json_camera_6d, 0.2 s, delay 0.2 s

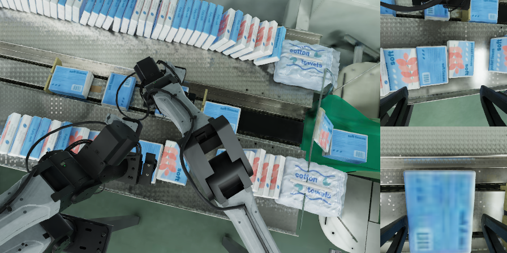R -55 -76 923, 8 -1 100, 97 21 -8, 97. L -131 78 704, 26 -1 97, 95 17 -25, 98. Camera 901, 0 -27 -96
{"right": {"position": [-0.055, -0.076, 0.923], "rotation": [0.207, -0.978, -0.025, 0.975, 0.208, -0.080], "gripper": 0.097}, "left": {"position": [-0.131, 0.078, 0.704], "rotation": [0.164, -0.985, -0.058, 0.952, 0.173, -0.252], "gripper": 0.098}}

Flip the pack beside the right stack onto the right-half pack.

{"right": {"position": [-0.040, -0.089, 0.827], "rotation": [0.273, -0.962, 0.009, 0.957, 0.272, 0.103], "gripper": 0.098}, "left": {"position": [-0.131, 0.078, 0.704], "rotation": [0.165, -0.985, -0.057, 0.952, 0.174, -0.254], "gripper": 0.098}}
